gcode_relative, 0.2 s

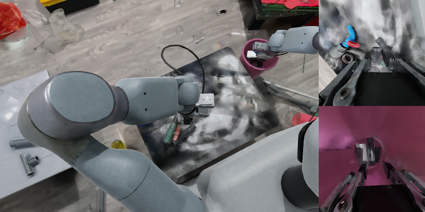R 450 -541 77, 11 -1 -99, 82 -56 10, 41. L 276 23 365, -8 -16 -98, -89 46 0, 27. Camera 132 226 1215, 28 -13 -95, -44 -90 0

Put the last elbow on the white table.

T1 G91 G1 X0.4 Y0.2 Z28.5 A0.0 B0.0 C0.0 S42.3
T2 G91 G1 X2.8 Y16.5 Z0.8 A0.0 B0.1 C1.5 S16.1
